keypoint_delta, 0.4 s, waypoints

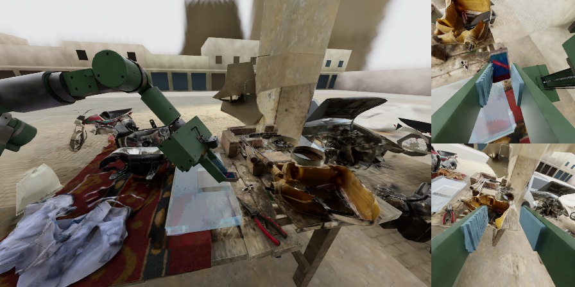R 466 119 129, -3 37 93, 95 -27 13, 45. L 13 218 295, 63 76 -11, -17 0 -99, 26. Base. Camera 430, 0 42 91, 100 0 0

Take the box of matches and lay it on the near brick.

R500500500504499501496501499 L500500500501500506499500494 B520501500
